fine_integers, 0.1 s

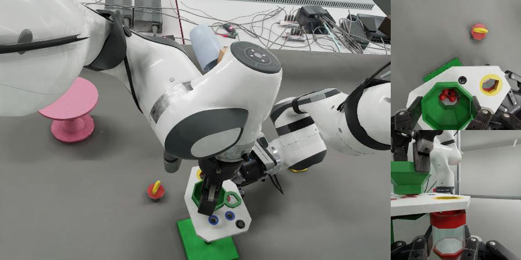R 264 40 113, -36 93 3, 93 36 0, 40. L 192 47 207, 0 0 -100, 94 -33 -1, 68. Camera -116 197 787, 63 -19 -75, -13 -98 14
26409,3972,11263,-9093,-13375,-9450,4038,19237,4674,20661,-25549,-18187,16,6787

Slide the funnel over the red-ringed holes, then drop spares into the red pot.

26424,3961,11260,-9097,-13377,-9458,56,19544,4363,20486,-25559,-18156,-12,2810
